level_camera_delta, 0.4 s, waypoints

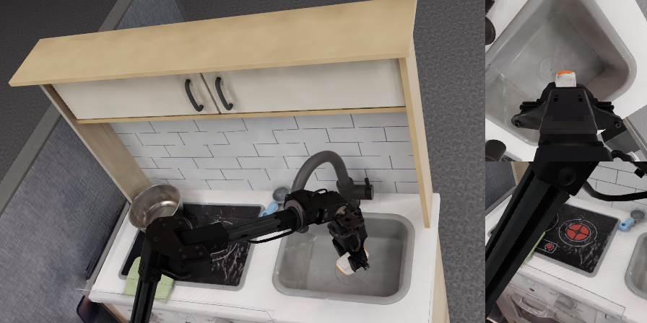R -85 869 543, -1 100 -1, 52 0 -86, 25. Camera 957, -23 70 67, 95 31 0

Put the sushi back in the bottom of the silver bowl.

R502480500501500497491
